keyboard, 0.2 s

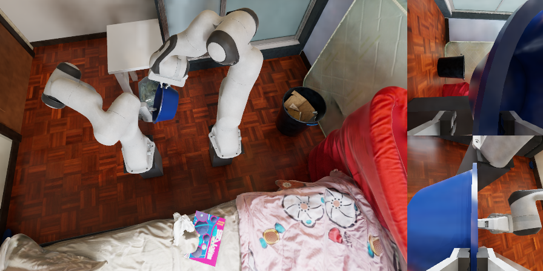R -223 1028 791, -40 89 -20, -91 -41 -3, 6. L -309 1267 766, 99 -9 4, -9 -100 -1, 40. Camera 1188, 0 90 43, 100 0 0

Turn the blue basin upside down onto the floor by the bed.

R> x6 L> x1
